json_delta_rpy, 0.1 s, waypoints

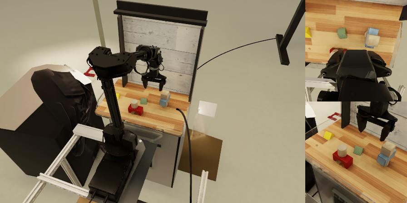R 272 -22 133, 2 2 -100, 8 -100 -2, 56. Camera -326 -215 666, 68 22 -70, 31 -95 0

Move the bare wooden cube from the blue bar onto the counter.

{"arm": {"position": {"x": 12.5, "y": -22.2, "z": -5.0}}}
